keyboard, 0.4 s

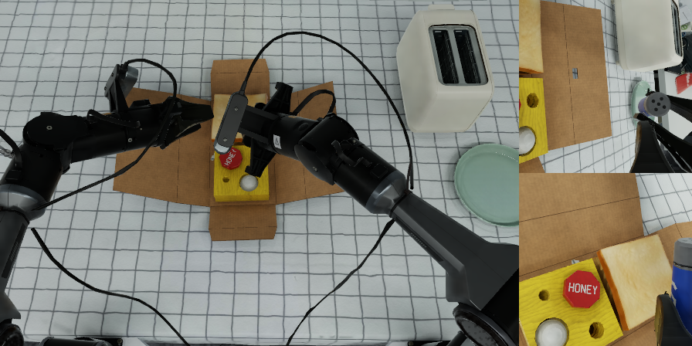R -21 641 364, -45 70 55, 34 -43 84, 17. L -97 599 350, 79 45 42, 52 -85 -6, 37. Camera 857, 0 92 39, 100 0 0

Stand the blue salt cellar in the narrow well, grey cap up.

R> x17 L> r1 x1
